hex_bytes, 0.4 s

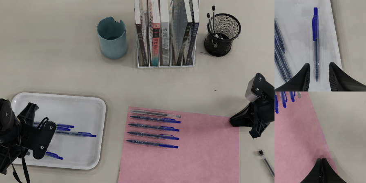R 239 839 283, -69 72 -4, 41 44 80, 0. L -284 789 206, 0 100 -1, -32 -1 -95, 25. Camera 853, -2 92 40, 100 2 0

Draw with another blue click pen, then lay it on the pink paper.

7FC803805800800800FFF7E27FC9A57E07ED80BCFA
